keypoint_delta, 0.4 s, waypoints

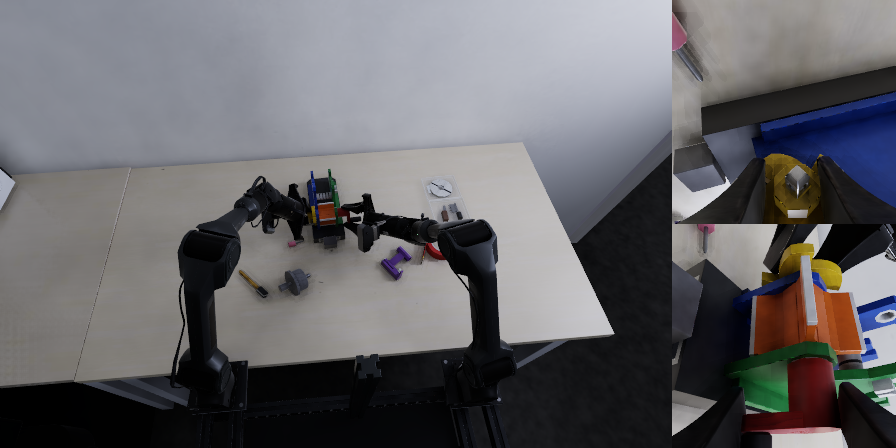R 26 933 625, -82 33 46, -8 -87 49, 51. L -86 930 620, 47 83 28, -12 -26 96, 30. Camera 1005, -1 84 54, 100 1 0

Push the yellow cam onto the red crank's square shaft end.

R500500500496463520503534480 L496499499497497509501502494
